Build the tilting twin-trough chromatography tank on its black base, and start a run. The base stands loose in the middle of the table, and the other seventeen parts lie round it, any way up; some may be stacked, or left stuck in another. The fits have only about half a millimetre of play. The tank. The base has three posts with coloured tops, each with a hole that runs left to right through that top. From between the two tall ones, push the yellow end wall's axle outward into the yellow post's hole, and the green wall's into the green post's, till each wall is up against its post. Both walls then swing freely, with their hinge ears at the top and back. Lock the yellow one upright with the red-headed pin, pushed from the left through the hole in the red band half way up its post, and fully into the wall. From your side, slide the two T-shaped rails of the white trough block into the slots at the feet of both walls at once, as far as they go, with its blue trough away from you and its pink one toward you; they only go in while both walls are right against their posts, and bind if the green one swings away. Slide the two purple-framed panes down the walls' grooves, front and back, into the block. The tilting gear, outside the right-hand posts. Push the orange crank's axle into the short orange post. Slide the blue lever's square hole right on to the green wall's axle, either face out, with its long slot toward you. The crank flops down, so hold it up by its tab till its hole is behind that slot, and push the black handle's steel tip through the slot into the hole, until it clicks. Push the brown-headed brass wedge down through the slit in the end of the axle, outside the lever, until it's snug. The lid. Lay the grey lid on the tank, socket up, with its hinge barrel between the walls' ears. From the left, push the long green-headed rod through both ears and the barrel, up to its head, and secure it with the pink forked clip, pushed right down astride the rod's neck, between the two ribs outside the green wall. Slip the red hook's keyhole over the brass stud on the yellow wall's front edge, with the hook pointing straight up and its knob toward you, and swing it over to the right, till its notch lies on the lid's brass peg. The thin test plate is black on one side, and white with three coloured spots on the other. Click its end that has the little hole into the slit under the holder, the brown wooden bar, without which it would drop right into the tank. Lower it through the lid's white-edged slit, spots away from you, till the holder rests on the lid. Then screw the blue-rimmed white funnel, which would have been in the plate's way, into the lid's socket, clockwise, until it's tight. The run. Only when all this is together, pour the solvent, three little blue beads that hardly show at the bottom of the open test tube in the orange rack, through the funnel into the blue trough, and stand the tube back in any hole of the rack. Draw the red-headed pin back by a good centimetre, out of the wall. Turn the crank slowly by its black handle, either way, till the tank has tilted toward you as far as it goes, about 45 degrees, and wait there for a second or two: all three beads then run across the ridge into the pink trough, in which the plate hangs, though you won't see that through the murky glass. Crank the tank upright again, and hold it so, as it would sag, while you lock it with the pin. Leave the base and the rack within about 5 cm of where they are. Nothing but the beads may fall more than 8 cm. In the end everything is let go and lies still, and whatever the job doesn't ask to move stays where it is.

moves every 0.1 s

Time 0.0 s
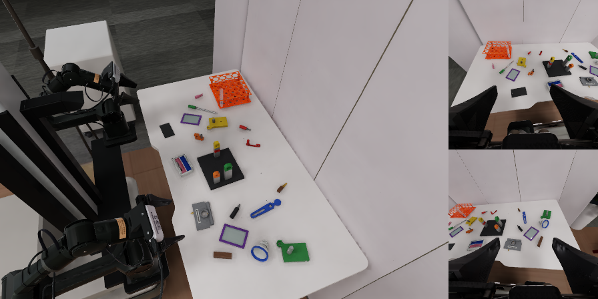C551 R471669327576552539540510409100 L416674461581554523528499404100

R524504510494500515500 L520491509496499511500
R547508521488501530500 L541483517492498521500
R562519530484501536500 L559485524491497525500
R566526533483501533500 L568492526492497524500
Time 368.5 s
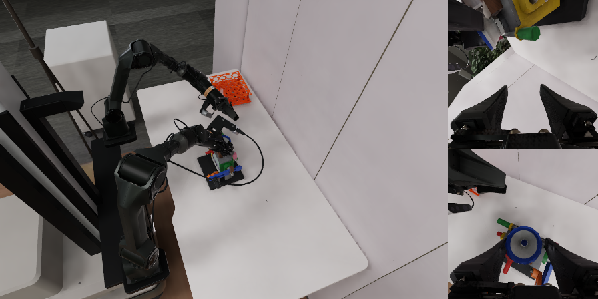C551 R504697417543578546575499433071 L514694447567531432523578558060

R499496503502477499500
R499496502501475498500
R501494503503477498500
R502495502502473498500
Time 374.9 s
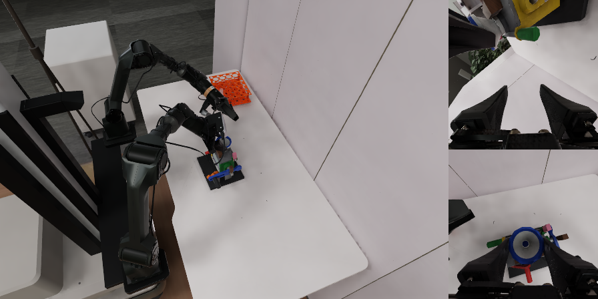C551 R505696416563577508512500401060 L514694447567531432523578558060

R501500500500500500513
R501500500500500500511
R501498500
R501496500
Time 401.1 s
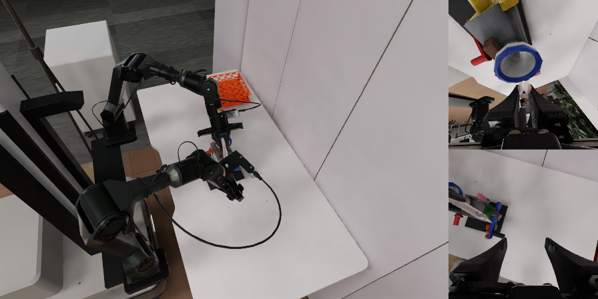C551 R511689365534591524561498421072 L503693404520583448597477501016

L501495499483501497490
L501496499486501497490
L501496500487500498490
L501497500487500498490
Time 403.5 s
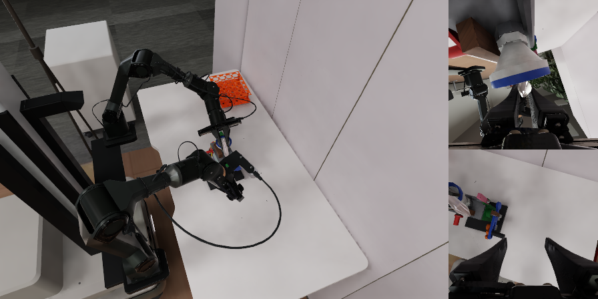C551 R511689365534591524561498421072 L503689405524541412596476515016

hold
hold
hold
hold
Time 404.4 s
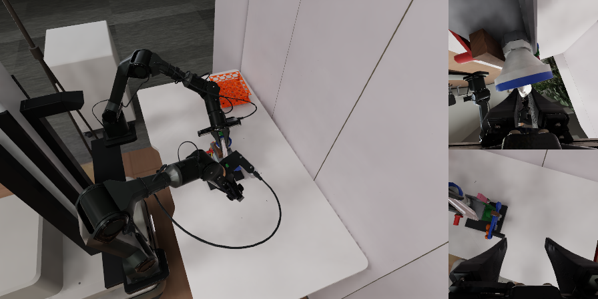C551 R511689365534591524561498421072 L503692404521554418597477510016

L503501498538498501490
L504493502536497499490
L505486505533496496490
L509461512522495489490
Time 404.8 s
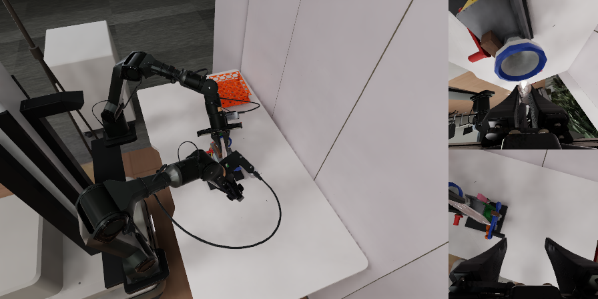C551 R511689365534591524561498421072 L503693403519579441597477502016

L511439518513495482490
L514446541514495480490
L517463561520494481490
L518484577526492485490
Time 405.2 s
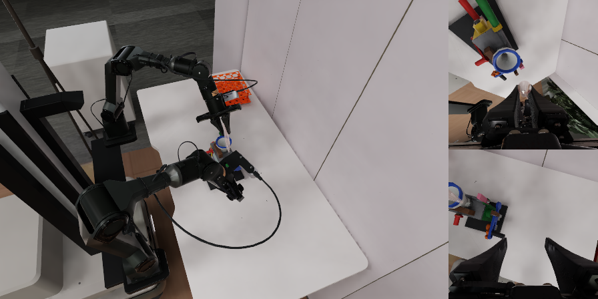C551 R511689365534591524561498421072 L505679415535585460592461498016

L518496584528491487490
L514501585529492490490
L512500584529492491490
L510497584530494492490
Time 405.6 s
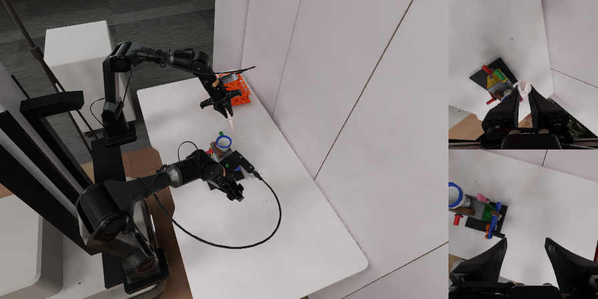C551 R511689365534591524561498421072 L508682441542590490590457492016

L508495585530494492490
L504492585531496493490
L502490585532497494490
L499488584533498496490
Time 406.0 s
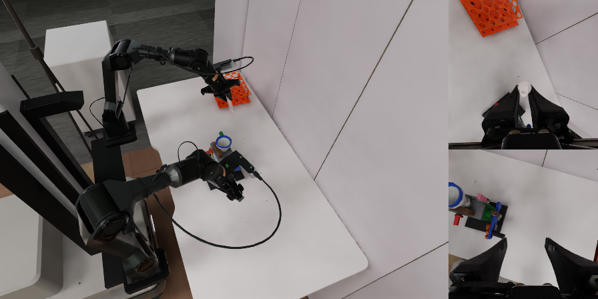C551 R511689365534591524561498421072 L507684468543588521590461481016

L498487584533499497490
L495486583534501500490
L493486582535503502490
L492496578535505507490
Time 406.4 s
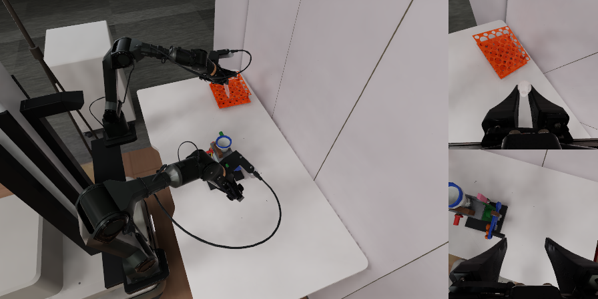C551 R511689365534591524561498421072 L504684495539577551592474469016

L491507573533507511490
L493532550522507514490
L495552527512506516490
L500550510505504512490
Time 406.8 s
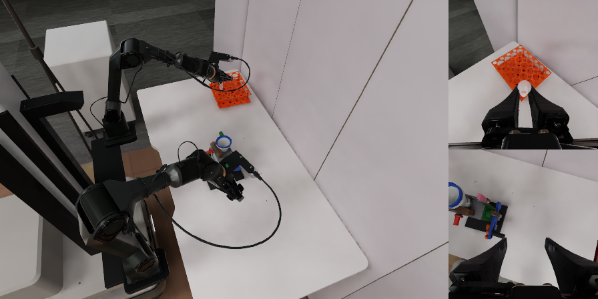C551 R511689365534591524561498421072 L498696512528570565592499461016

L504539501502503506490
L506517500501503501490
L508503499501503498490
L508496499501503497490
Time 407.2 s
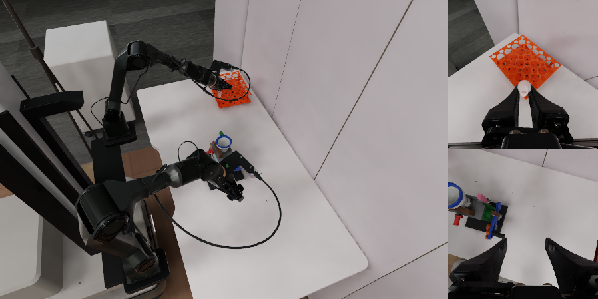C551 R511689365534591524561498421072 L498705512525572565592504461016

L508496500501502497490
L507496500501502497490
L507496500501502498490
L506496500501502498490
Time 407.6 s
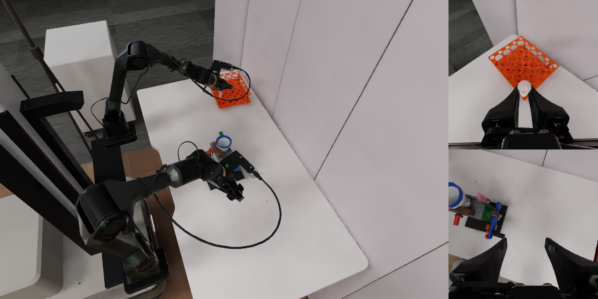C551 R511689365534591524561498421072 L499704512526571565591503460016

L504497500
L503497500
L502498500
hold
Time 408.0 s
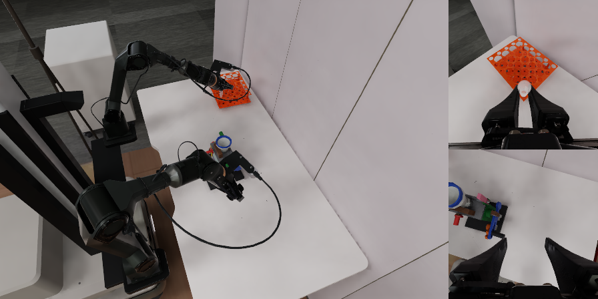C551 R511689365534591524561498421072 L499704512527571565591503459016

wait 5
L500503499
L500506498
L501507498500501500490
L500510497
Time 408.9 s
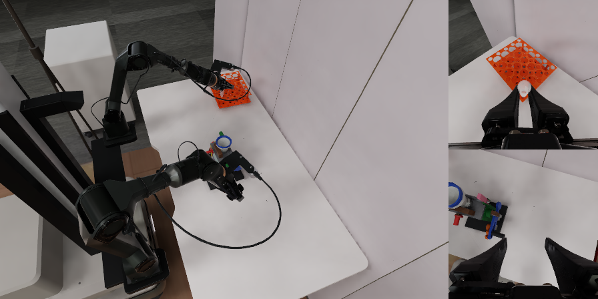C551 R511689365534591524561498421072 L500704512528570566591501459016

L499512497
L498513498
L498513498
L498513498
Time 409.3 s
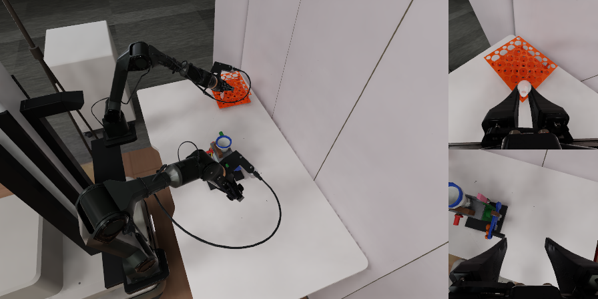C551 R511689365534591524561498421072 L500706512529570565591501459016

L498513498
L498513498
L498514498
L498513498
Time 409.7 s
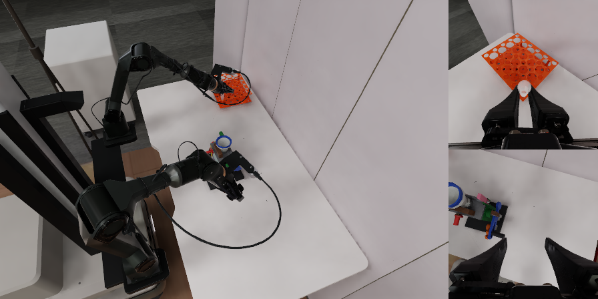C551 R511689365534591524561498421072 L501709512529570565591501458016

L497513498
L497513498
L497512498
L497513498
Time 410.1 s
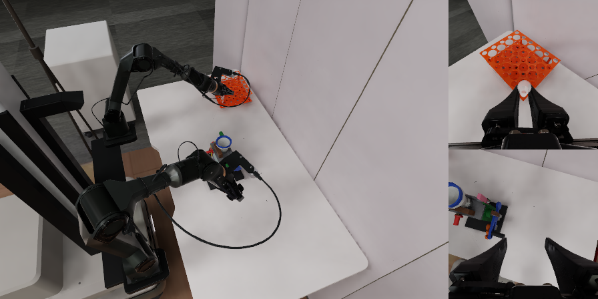C551 R511689365534591524561498421072 L501712512529570565591501458016

L497513498
L497513498
L497513498
L497513498
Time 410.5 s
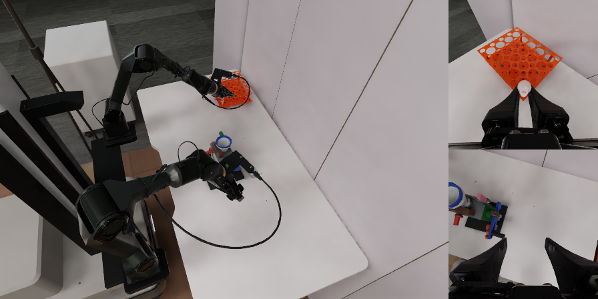C551 R511689365534591524561498421072 L501715512530570565591501458016

L497513498
L497513498
L497513498
L497512498
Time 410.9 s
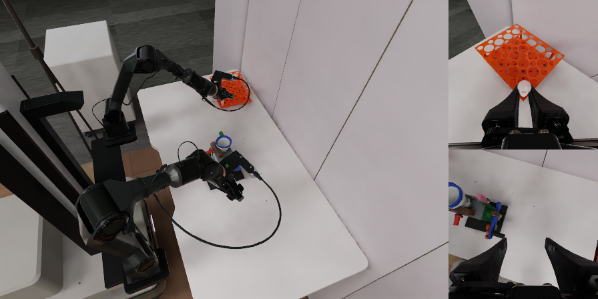C551 R511689365534591524561498421072 L501717512530570565591501458016

L497510498
L497507498
L497505498
L497505498
L496505498
L497504498
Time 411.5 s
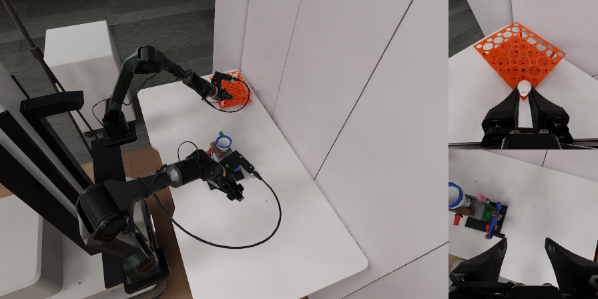C551 R511689365534591524561498421072 L501719512529570565591501458016

L497504499
L498503499
L498502499
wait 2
L499501500500500500516
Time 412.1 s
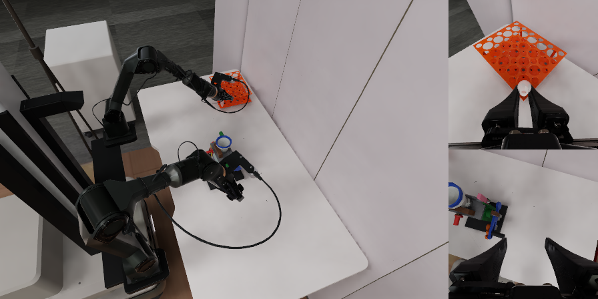C551 R511689365534591524561498421072 L500719511529570565591501458017

L499501500500500500516
L499501500500500500513
hold
L502498501
L502498501
L498491494
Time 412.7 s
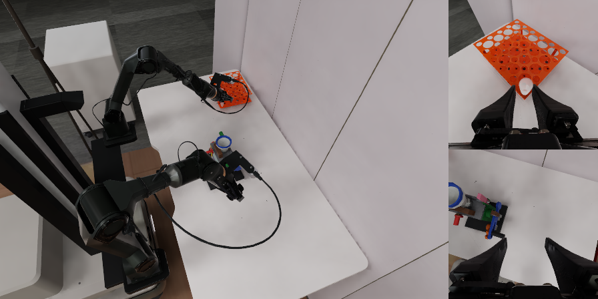C551 R511689365534591524561498421072 L500720511529571565591502458031

L495484488
L490474478
L485465473
L487472482
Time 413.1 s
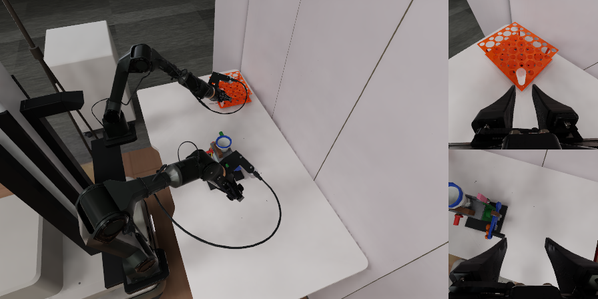C551 R511689365534591524561498421072 L498713504531570564590501456031

L490483492
L494493500
L494496502
L495496502
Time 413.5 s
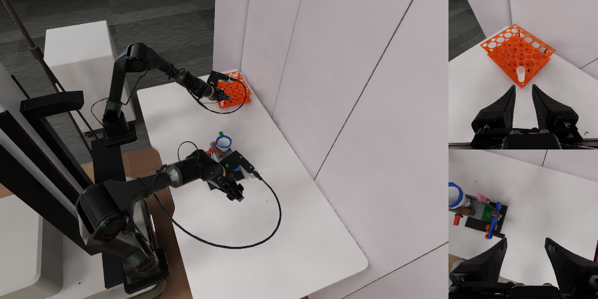C551 R511689365534591524561498421072 L497711502530570564590501456031

L495496502
L497496502
L498497501
L499498501
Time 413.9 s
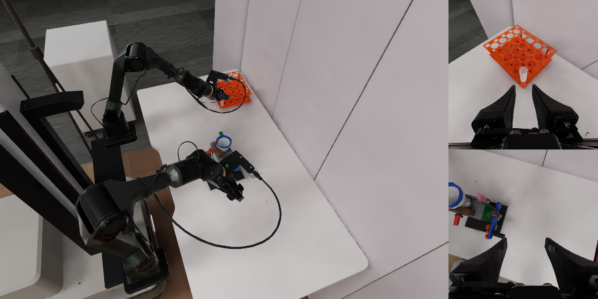C551 R511689365534591524561498421072 L496710503529570565590502457031

hold
hold
hold
hold
R495507507507512506462 L485511488486490502500
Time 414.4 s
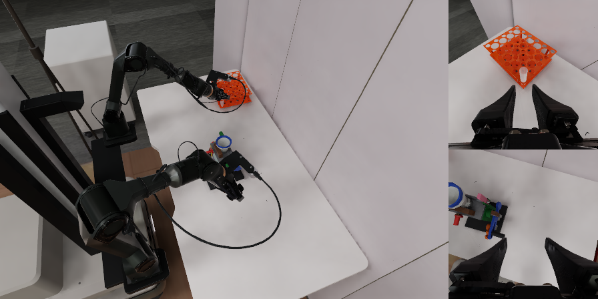C551 R511689366534591524560499420066 L496711502529571564591501458031

R491513513513524512462 L469522476473481504500
R487519517518534517475 L462531458462476506500
R485523518519537520494 L464533446458476506500
R484525517518538521500 L474528434456478505500
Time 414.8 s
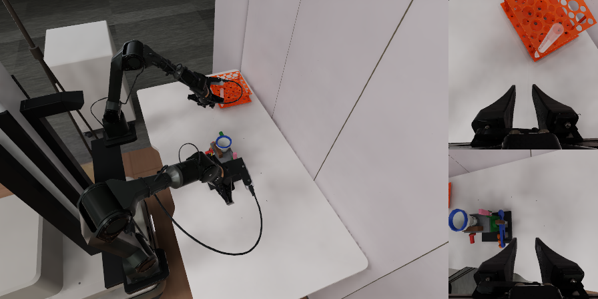C551 R508693369530591530527523406035 L484720489509593537599497484031

R485525516517539522500 L482524427455479503500
R485524515516539522500 L493514422454481501500
R485524514515539523500 L501507420454481499500
R484523513514539523500 L511498421454482496500
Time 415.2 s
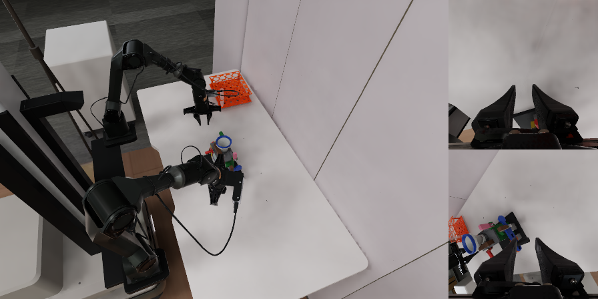C551 R504700372524590536478541411035 L480723465505599489600496508031

R484523512514539523500 L519492422454481495500
R485523510513540523500 L527487430454480494500
R485523509512540523500 L531485437455479494500
R485523508511540523500 L522490461469485496500
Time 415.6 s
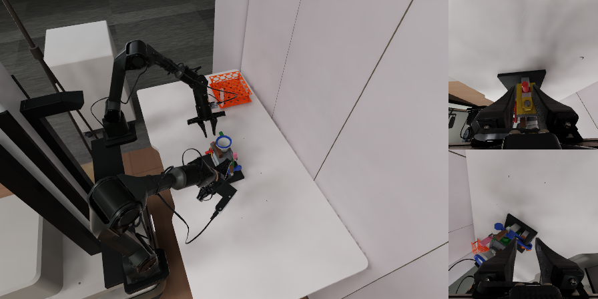C551 R499706374520589540433542438035 L489718443519582446595499531031

R485522507511539523500 L512497481484492498500
R488517504507526516500 L504503494494497500500
R492512502503514510500 L500505499
R494508501500504504500 L499506500
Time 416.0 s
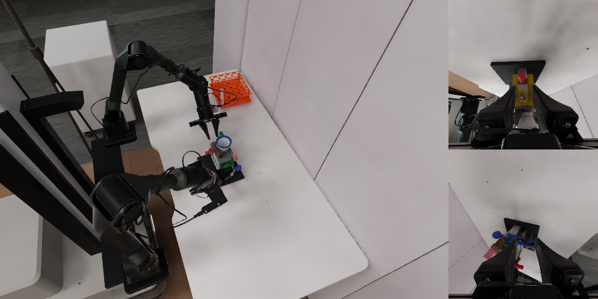C551 R496710376518589543413535464035 L491717440523577440594499535031

R495507500498501503500 L499506500
R495507500 L499505500
R495507499 L499503500
R496506499
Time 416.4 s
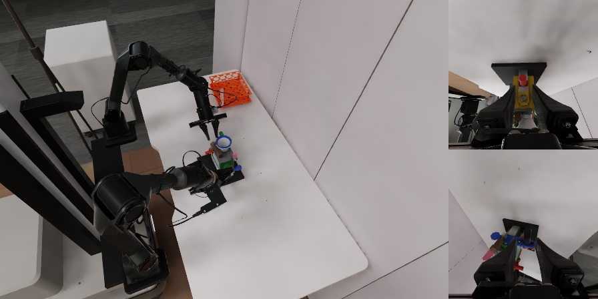C551 R496711376517589542412533465035 L490718440522576440593501536031

R497504499
R498503499
R499502499
hold
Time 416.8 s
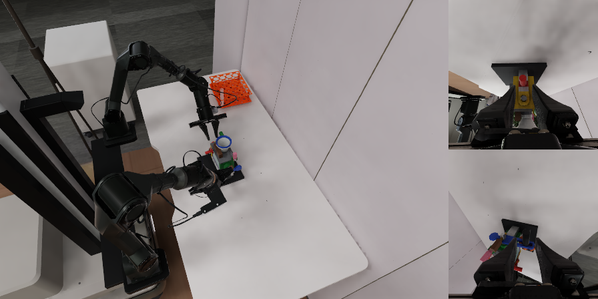C551 R495712376516590541412533464035 L490718440522576439593501536031

hold
hold
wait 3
R501506503 L502506495
R502511505 L504510492
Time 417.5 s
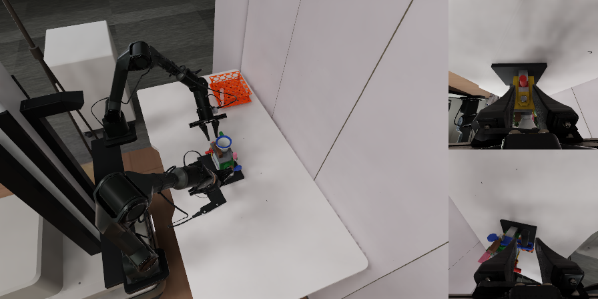C551 R495713376515590540412531464035 L490719440522576439593502536031

R504513506 L505513491
R505511507 L505512491
R504508507 L505510492
R503505506 L504506495
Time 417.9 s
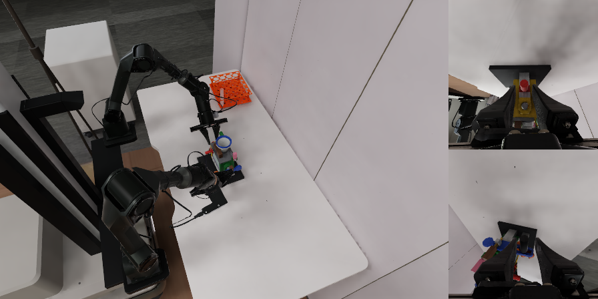C551 R496717377515591540412531463035 L491722437522576439593502536031

R503504505 L504506496
R504505505 L504506496
R504506506502500498500 L505507495
R504506507 L505508494
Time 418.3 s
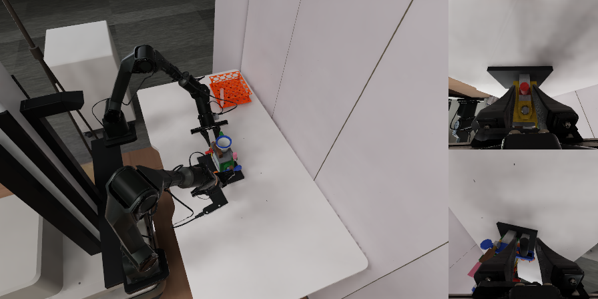C551 R496719378515590540412531463035 L492724436521576439593503536031

R503503505 L505505496
R502501503 L504503498
R502499502 L504500499
R502499502 L504500500
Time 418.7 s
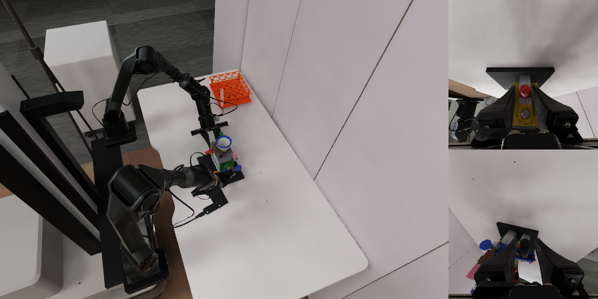C551 R496720379515590540413531463035 L492725435521576439593503536031

R502499502 L503500500
R502499502 L504500500
R502500502 L503500500
R501500501 L502499500
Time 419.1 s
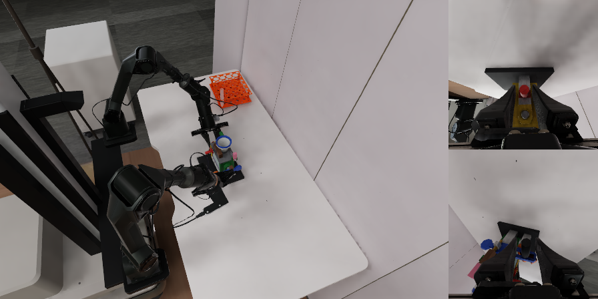C551 R497720379516590541413533464035 L492725435522576439593502536031

hold
hold
hold
R500500500500500500466 L501499500501500500469
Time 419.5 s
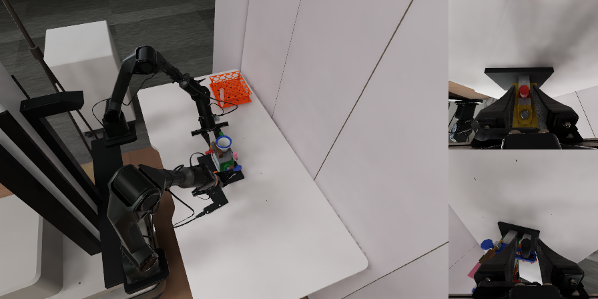C551 R497720379516590541413533464027 L492725435522577440593502536024

R500500500500499500466 L501499500501500500469
R500500500500500500480 L501499500501500500483
R500500500500500500485 L500499500500500500486
R500500500500500500485 L500499500500500500486
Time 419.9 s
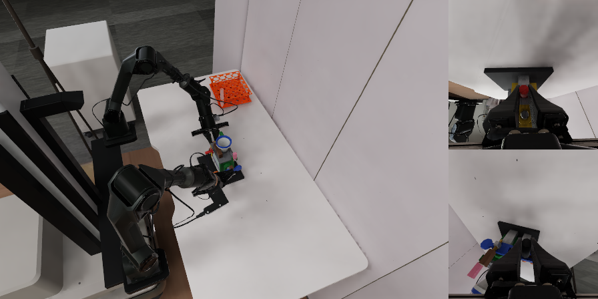C551 R497720379516590541413533463016 L492725435522577440593501536015

R500500500500500500485 L500500500500500500486
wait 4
L499500503
L498500506
L498500507
L497500508
L496499511
L495499512
L496500510
L497500507
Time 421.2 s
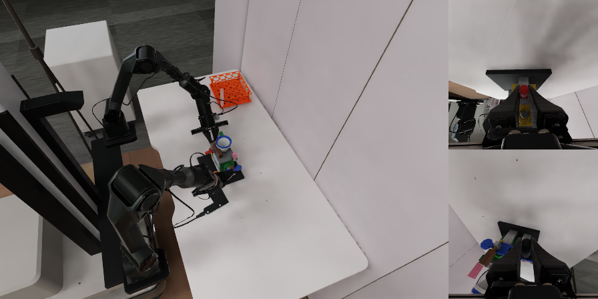C551 R497720379516590541413533463016 L492725437522577440593502536014

L497500505
L498499504
L498499504
L498500503
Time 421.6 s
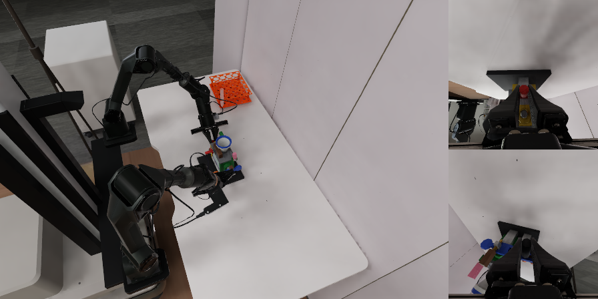C551 R497720379516590541413533463016 L492725438522577440593502536014

L498500502
L499500501
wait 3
R502498499
R504497498
R505497498
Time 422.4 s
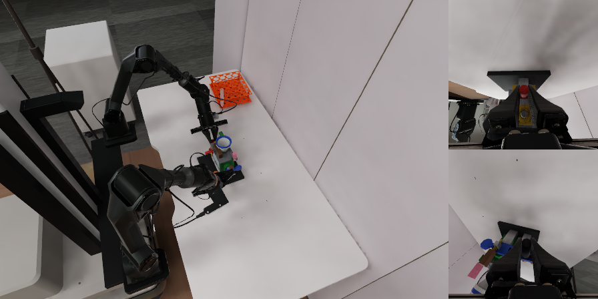C551 R497720379516590541413533463016 L491725438522577440593502536014

R505496500
R506496501
R507496501
R507495501
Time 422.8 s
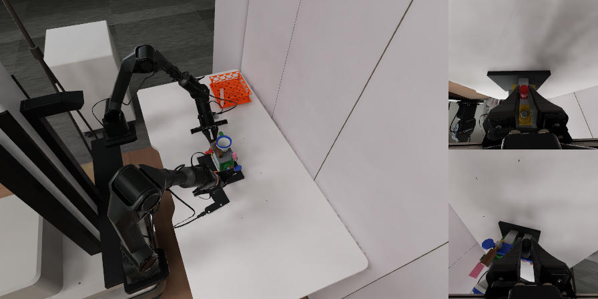C551 R498719380516590541413533463016 L491725438522577440593502536014

R508496501
R508496502
R508496502
R508497502
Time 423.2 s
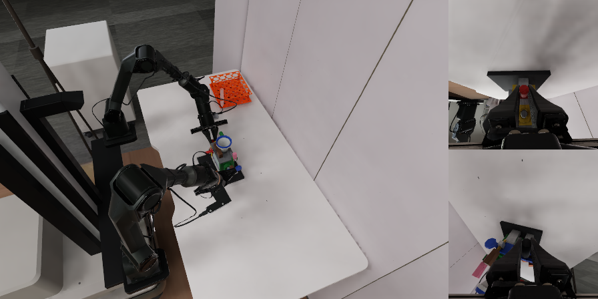C551 R499719380516590542413533463016 L491725438522577440593502536014

R508497502
R508498502
R508498501
R507499501
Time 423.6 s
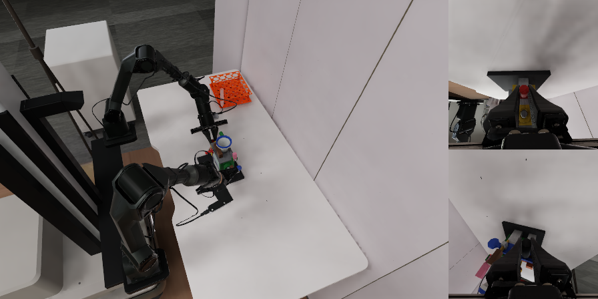C551 R500718381516589542413533463016 L491725438522577440593502536014

R507500501
R507500501
R507501500
R506501500
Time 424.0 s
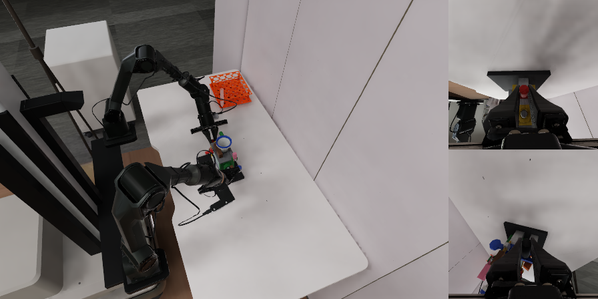C551 R502719382517589542413534463016 L491725438522577440593502536014

R506501500
R506502501
R506502501
R506502500
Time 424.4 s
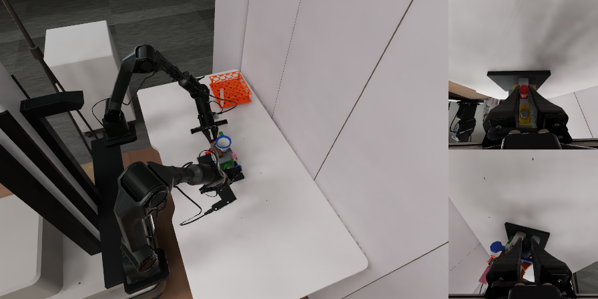C551 R503719382517589542413533463016 L491725438522577440593502536014

R505503500
R505503500
R505503500
R505504500
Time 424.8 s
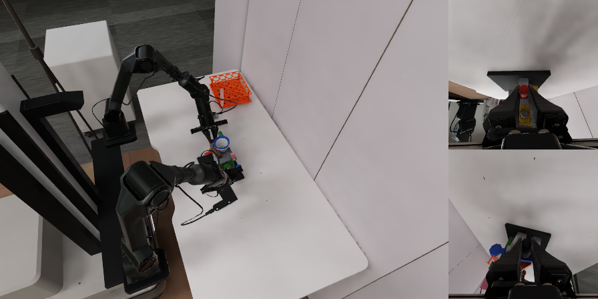C551 R504720383516589542413533463016 L491725438522577440593502536014

R505505500
R505505500
R505505500
R504505499
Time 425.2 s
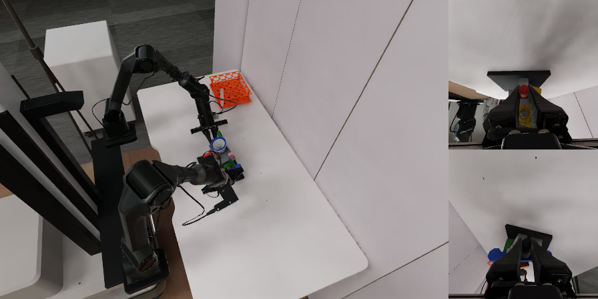C551 R505721383516589542413533463016 L491725438522577440593502536014

R503506499
R503506499
R502506499
R502506499
